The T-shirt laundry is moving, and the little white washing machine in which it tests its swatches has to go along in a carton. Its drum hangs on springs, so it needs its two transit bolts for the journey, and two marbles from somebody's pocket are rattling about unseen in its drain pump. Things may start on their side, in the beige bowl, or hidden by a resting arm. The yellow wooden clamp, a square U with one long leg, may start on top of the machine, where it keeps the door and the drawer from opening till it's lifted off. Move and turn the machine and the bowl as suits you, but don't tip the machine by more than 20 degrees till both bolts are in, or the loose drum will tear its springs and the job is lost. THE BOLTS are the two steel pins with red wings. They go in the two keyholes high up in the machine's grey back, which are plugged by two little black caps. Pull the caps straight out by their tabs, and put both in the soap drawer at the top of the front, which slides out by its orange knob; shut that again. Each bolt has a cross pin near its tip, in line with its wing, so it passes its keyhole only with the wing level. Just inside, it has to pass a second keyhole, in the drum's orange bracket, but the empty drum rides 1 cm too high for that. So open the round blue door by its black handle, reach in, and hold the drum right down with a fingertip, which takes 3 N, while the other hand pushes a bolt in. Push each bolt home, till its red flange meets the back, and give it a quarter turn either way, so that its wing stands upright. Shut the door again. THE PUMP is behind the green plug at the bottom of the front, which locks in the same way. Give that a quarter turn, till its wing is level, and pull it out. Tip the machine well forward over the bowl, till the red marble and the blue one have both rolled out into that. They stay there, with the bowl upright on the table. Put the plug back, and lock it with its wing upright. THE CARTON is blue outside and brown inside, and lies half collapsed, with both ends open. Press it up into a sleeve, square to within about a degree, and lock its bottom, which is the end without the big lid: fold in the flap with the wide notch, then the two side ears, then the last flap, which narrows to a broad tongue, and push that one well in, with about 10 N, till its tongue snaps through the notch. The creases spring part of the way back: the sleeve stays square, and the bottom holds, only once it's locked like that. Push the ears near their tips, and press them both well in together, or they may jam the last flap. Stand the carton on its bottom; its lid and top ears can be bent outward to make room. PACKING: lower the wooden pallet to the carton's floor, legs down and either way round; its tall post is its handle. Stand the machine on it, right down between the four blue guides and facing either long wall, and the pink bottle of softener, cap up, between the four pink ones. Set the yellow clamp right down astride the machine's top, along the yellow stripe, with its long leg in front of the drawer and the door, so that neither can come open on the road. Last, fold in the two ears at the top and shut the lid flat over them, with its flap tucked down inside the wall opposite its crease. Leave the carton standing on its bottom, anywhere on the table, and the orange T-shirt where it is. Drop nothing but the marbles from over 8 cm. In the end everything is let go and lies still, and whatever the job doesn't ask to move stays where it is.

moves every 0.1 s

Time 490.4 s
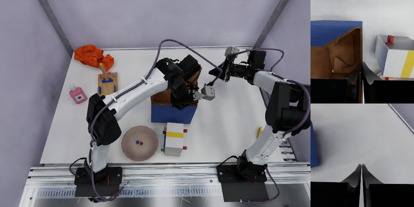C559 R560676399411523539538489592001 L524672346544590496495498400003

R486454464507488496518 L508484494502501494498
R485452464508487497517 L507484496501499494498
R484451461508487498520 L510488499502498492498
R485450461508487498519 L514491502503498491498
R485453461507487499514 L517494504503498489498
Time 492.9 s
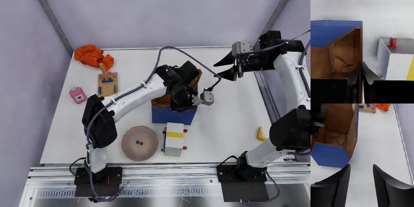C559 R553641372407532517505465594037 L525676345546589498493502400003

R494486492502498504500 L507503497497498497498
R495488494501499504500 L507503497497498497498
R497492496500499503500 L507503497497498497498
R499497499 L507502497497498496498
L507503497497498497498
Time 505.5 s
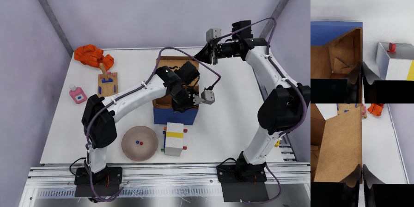C559 R536649395405528515507471595002 L527677345549587497496499400008

L499501498499501501511
R500499503504500500499 L499494501
R501498504505500499499 L499488504503500498500
R501498505505500499499 L499488504503500498500
R501496505505500499499 L499488504503500498500
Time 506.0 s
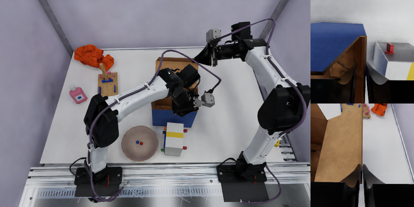C559 R535650394405528514507474596002 L527680344547588495495497400014

R501496505505500499499 L499488504503500498510
R501497504505500499499 L500488503503500498510
R501497504505500499499 L501489503503500498507
R500497504504500499499 L501490502503500498500
R500497504504500499499 L500492502
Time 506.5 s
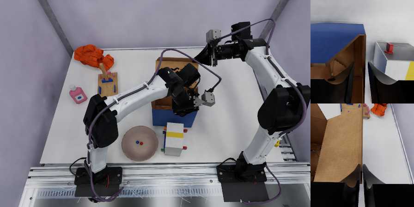C559 R535650394405528514506473596002 L527678344548588496495498400023

R500497504503500499499 L499495502
R501497504 L493491499500500501500
R501497503 L488488497498500504500
R501499502 L495472497496502496500
L504458499495503489500
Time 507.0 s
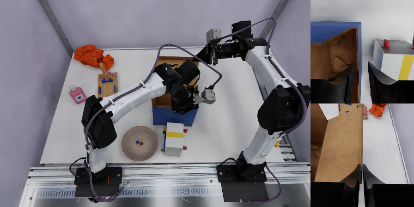C559 R536649395405528515506469595002 L526671344550587496494499400023

L510465513497502484500
L512476521499500483500
L510492520500500486500
L515500519499501486500
L518503516499502485500
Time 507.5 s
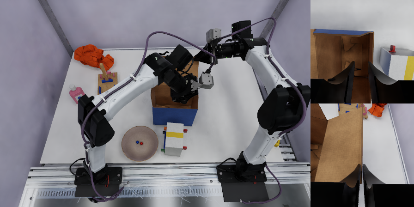C559 R536648395405528515506469595002 L528662351564577498496501400023

L519505515498503485500
L517506513498502486500
L516504512498502486476
L515505509498502487476
L513503508498502487485
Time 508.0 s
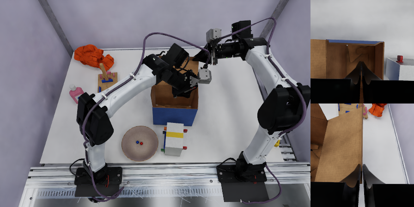C559 R536648395405528515506469595002 L532663356573568498495502400000

L512501508498502487500
L512500508498502487500
L511500506497501488500
L509501503497501491500
L507502500496501494500
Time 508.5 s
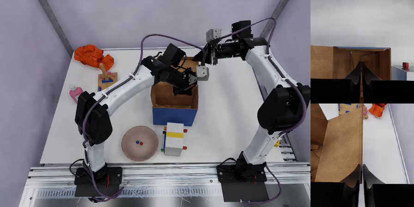C559 R536648395405528515506469595002 L535663359579561497494504400000

L505501499497501495500
L503503499496500496500
L503503499496500497500
L501504499497500498500
L501503499
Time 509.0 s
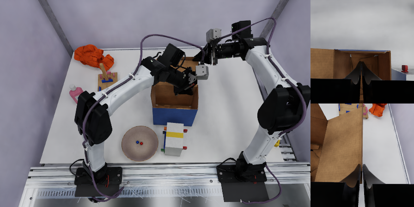C559 R536649395405528515506470595002 L536663359582558496494502400000

L501503499
L500503499
hold
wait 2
L508504500499499501500
L517506500499498502500
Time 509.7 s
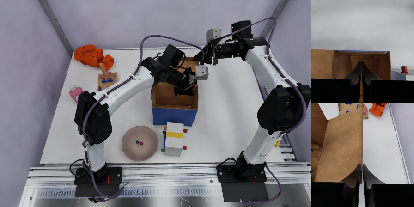C559 R536649395405528515506470595002 L536663359582557495494500400000

L526504500
L532502502
L536508503501500502500
L534516504
L526522504500499503500
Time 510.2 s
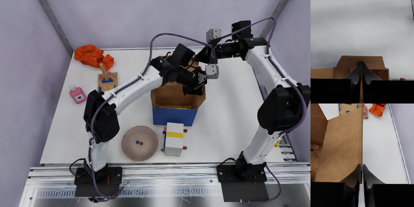C559 R536649395405528515506470595002 L546662358583556494493500400000

L520523504500498504500
L513519505500498503500
L510517506501498503500
L500511503499499505500
L492506499497499508500
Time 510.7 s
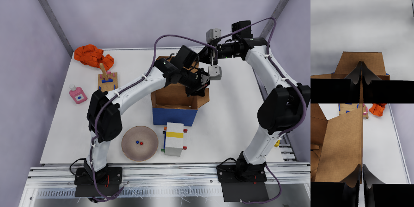C559 R536649395405528515506470595002 L547663357583556494493499400000

L477501498498501509500
L466498498500502509500
L463499498501503508500
L456495497501503509500
L452492493500504510500
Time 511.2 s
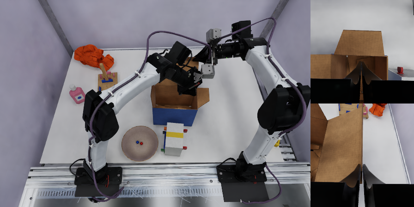C559 R536649395405528515506470595002 L537662358578562493494497400000

L449494489499505511500
L459498488498505510500
L458498494500503513500
L457498499502502516500
L458496503504501517500
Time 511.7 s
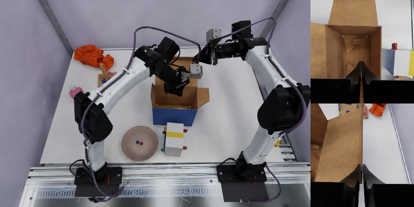C559 R536649395405528515506470595002 L522659356570571491493494400000

L453496506506501520500
L448501505505502523500
L448505503504502524500
L458510506503501520500
L469517510503500515500
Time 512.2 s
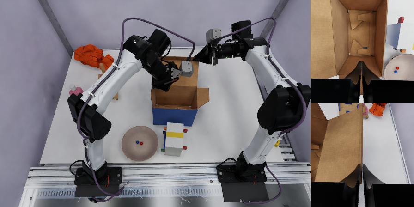C559 R536649395405528515506470595002 L509656359558582497495500400000

L480518508501501511500
L488517505500501508500
L483512503501503507500
L476509503501505506500
L467507504502505506500
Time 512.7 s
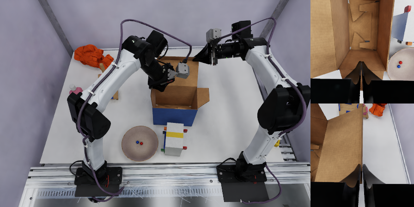C559 R536649395405528515506470595002 L504659361554584497495500400000

L461504503503505505500
L460506498502504504500
L464509496501503503500
L475508496500503502500
L483510497499502502500
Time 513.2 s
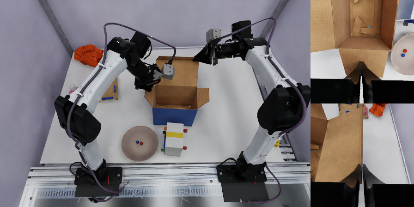C559 R536649395405528515506470595002 L492661362553585499495502400000

L487511497498501503500
L489510496498501503500
L491506496498501503500
L496492496498502503500
L499480495498502503500
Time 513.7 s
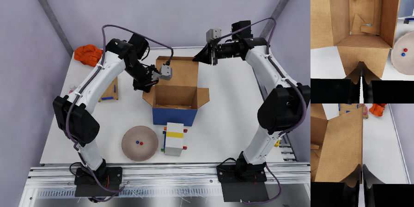C559 R536649395405528515506470595002 L490661362553585499496502400000

L499480496499502503500
L499491496498502503500
L496509493494502506500
L496514493493502506500
L497513495494502506500
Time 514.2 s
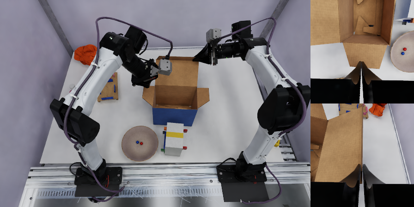C559 R536649395405528515506470595002 L490654362554584502496505400000

L498513496494502505500
L498511498496502504500
L498506500498502503500
hold
L499497501
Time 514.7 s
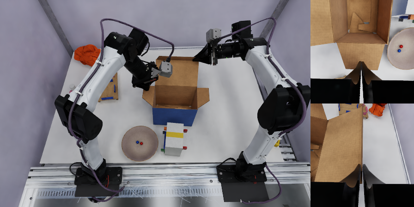C559 R536649395405528515506470595002 L489657361551586496495499400000

L500498501
hold
hold
hold
hold
R500500500500500500521 L496494504500492498500
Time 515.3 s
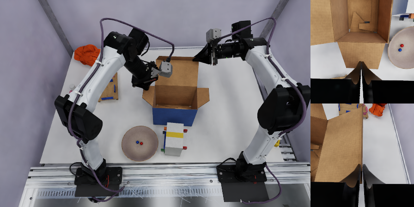C559 R536649395405528515506470595003 L489657361551586497494500400000

R500500500500500500521 L492489509500484496500
R500500500500500501530 L484487516500476494500
R499497500501500501514 L477485521502471492500
R504497494500499501509 L470484525503469491500
R509496489499498500500 L468484525504469490500
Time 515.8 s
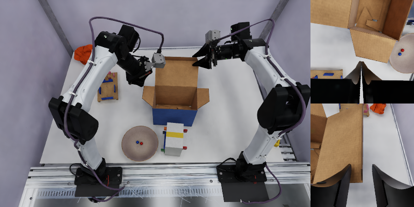C559 R536651395406530515506472596034 L483656367554584509519498402000

R515494487 L468484527505469490500
R520491485499497500500 L468488529505470490500
R521485487500497501500 L468490531505470490500
R520481489502497502500 L467490532506470491500
R520484488502497502500 L466490533507470491500
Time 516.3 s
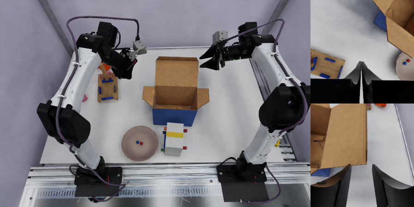C559 R544651392407533515506473596034 L470655377553579529551498414000

R521488487503498501500 L465488533508470492500
R526495482502502496500 L465488533509471492500
R530502478501505492500 L466487532510472493500
R526503477501506491500 L474487526509477494500
R526504472501506488500 L476487524509478494514
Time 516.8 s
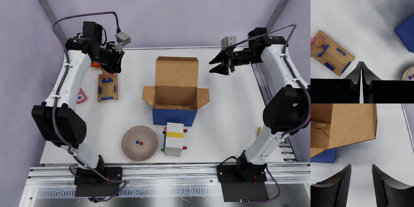C559 R555655388410540519509475596034 L458655387545575548574498433000

R527504470501506486500 L477486523509479495507
R530509467500507485500 L473488523509478495506
R533514466498508484500 L471488524510478495512
R533516466498508483500 L470488524510478495516
R533516467498507483500 L471488524510478496513
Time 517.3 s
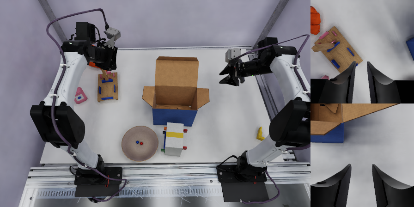C559 R566662377421556525514476596034 L450656394536572559587498450020

R533517467497507483500 L472487525511477496516
R534517467496507483500 L472489525511477496515
R534518467496507483500 L471491524511477497511
R533518467495507483500 L470493524511477497500
R533518466495507483500 L470494525512477497500
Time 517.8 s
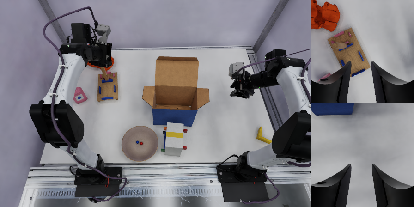C559 R578671366437572528519479596034 L442657400522568570595499470035

R534518467494507483500 L471496524512477497500
R534518467494507483500 L471500524512477498500
R534519467493507483500 L472502523512476498500
R534519467493506484500 L473505523512476498500
R534519467493506484494 L474510522513476498500
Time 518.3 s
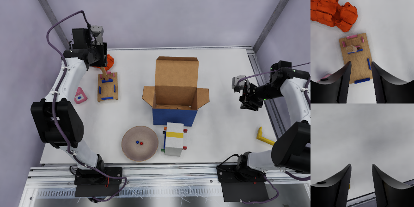C559 R591680355455585526525484595034 L434662406506563577600501492035

R535519467493506484494 L476514522514477498500
R534519467492506484495 L478517522514477499500
R534518468492506484500 L484510517512483499500
R535518470492506484500 L490502514509488499500
R536518471492506483500 L494497509507493498500
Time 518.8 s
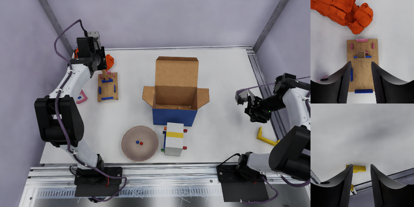C559 R603689343472594518533492594028 L429669409491559580600502510035

R537518471492506483500 L497495507506495498500
R537518471492506483500 L498496506505497498500
R535516473493506484500 L498496506505497498500
R527510481495503487500 L498496506505497498500
R524507485496502489500 L498496506505497498500
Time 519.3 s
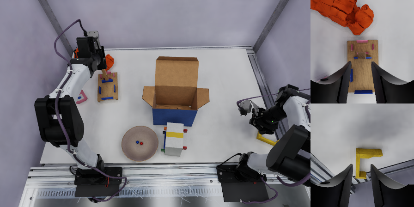C559 R614697332488599508540497592028 L429669409491558581599501511035

R522505488496502490500 L498496506505497498500
R520506487496502491500 L498497505504497499500
R517505488496502493500 L498499503503498499500
R514505489496501494500 L498500501
R512504491497501495500
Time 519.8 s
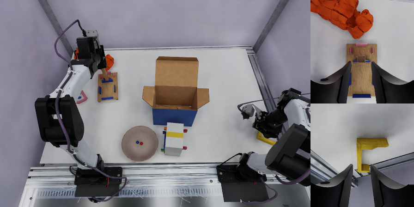C559 R619700329496600505543497590028 L429669410490555583599499513035

R510504491497500496500
R510504492497500496500 L500498500
R509503492497500496500
R509504492497500497500
R506502494497500497500
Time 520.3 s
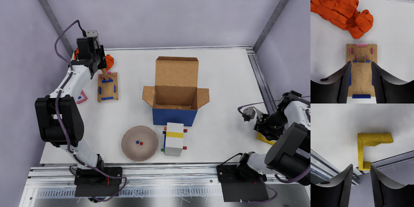C559 R622702327500600502545498589028 L429669411490555583599499513035

R505501495
R503499497
R502499497
R501499497
R501499497
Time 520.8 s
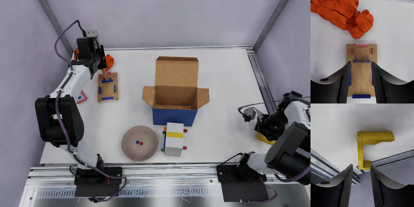C559 R623702326501600502545498589028 L429669411490555583599499513035

R500499498
hold
hold
hold
R504507504503500499500 L499503506503500501500
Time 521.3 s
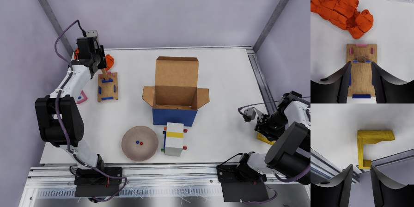C559 R623702326502600501545498590028 L429669411490555583599499513035

R508514508505500497500 L498507513505500501500
R508513508505500497500 L498507513505500501500
R507515507504500498500 L498516511502500501500
R506514507504500498500 L499524506
R504516505 L499527503497500501500
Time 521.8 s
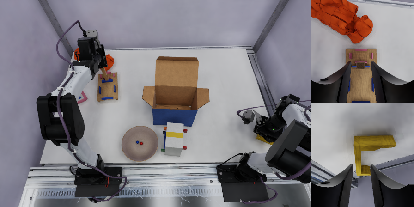C559 R624707326503600503544496590028 L429670413490552585599499513035

R502512504 L499524502
R502508503501501500500 L499517502
R501506501500501501500 L499512502
R498507498 L499511501
R497508496498501502500 L499511501
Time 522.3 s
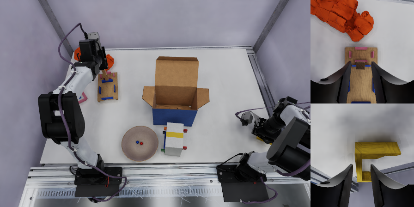C559 R624711326503600502544497590028 L429673413490553584599499513035

R496508495 L499512500498500501500
R498506497499501502500 L499511501
R498504498 L500511501
L499511501
L499511501
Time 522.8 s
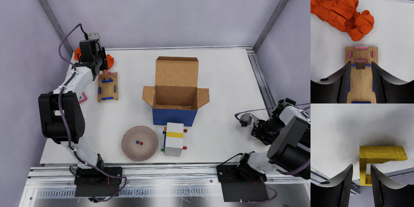C559 R623712325502600501544498590028 L429674413489554584599499513035

L499509501
L500506500
L500503500
hold
hold
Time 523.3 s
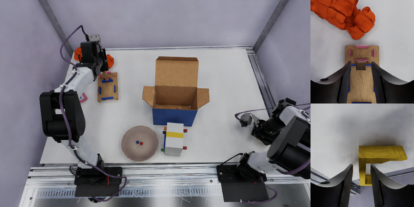C559 R624712325502600501544498590028 L428676413489555583599500513035

hold
hold
hold
hold
R499500500500500500490 L500499499500500500464
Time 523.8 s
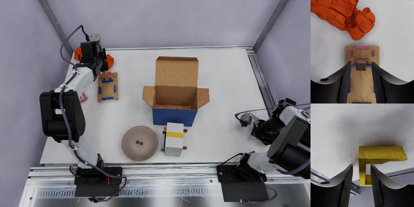C559 R623712325501600501544498590027 L428676414489555583599500513030

R500500500500500500490 L500499500500500499464
R500500500500500500493 L500499500500500500476
L500499500500500499485
L501499500500500499485
L501499500500500500485
R500500501500500500491
R500500501500500500491
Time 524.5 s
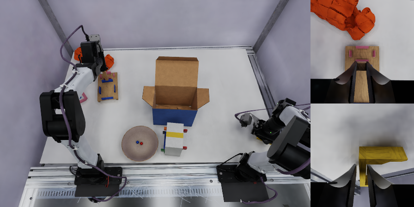C559 R623712325501600501544498590013 L428676414489555583599500513016

R500500501500500500493
hold
hold
hold
R500499500500500500491
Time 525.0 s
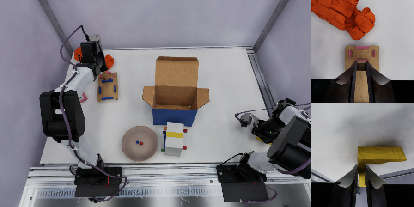C559 R623712325501600501544498590010 L428676414489555583599500513016

R500499500500500500491
R500499500500500500492
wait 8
R500484500 L500493490496501499490
R499470500501501500492 L501487480491502499490
R499468501 L502486480491502499490
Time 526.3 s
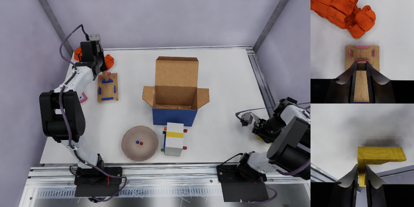C559 R624709325501600501544498590010 L428676412489558581599500513016

R496461502504504499492 L511470474494506499490
R490459498505507500492 L518455472499509499490
R487462499507511501492 L525444473502512498490
R486466503510513501492 L528436478506514498490
R486475504509514502492 L530440483508515498490
